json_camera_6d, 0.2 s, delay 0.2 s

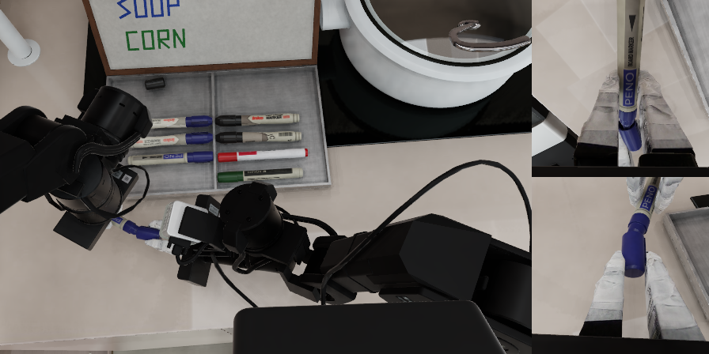R -150 78 614, -92 -5 38, 19 -92 34, 17. L -212 53 619, -13 30 95, 46 -83 32, 15. Camera 684, 0 -35 -94
{"right": {"position": [-0.150, 0.078, 0.614], "rotation": [-0.333, -0.382, -0.862, 0.186, -0.923, 0.338], "gripper": 0.017}, "left": {"position": [-0.212, 0.053, 0.619], "rotation": [-0.879, -0.477, 0.026, 0.459, -0.828, 0.323], "gripper": 0.015}}

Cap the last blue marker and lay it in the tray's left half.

{"right": {"position": [-0.162, 0.089, 0.608], "rotation": [-0.320, -0.407, -0.855, 0.272, -0.904, 0.329], "gripper": 0.000}, "left": {"position": [-0.209, 0.051, 0.619], "rotation": [-0.880, -0.473, 0.033, 0.461, -0.836, 0.298], "gripper": 0.000}}
